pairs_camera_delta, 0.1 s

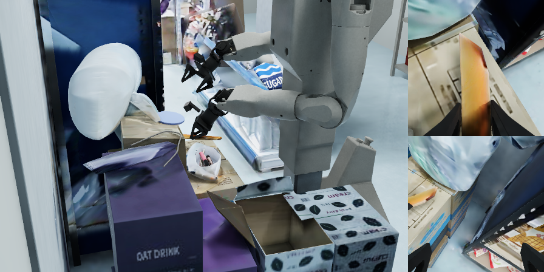R -55 -214 2253, -67 72 -18, -68 -51 52, 89. L -43 -4 2152, -59 66 47, 20 -44 88, 29. Camera 998, 0 -90 -44

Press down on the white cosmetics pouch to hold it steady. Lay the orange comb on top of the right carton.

R: position x=+1 y=+3 z=+1 rotation rx=-0.2 ry=+0.4 rz=-0.6 grip=+1 | L: position x=-8 y=+20 z=+14 rotation rx=-0.4 ry=-0.8 rz=+0.2 grip=-4
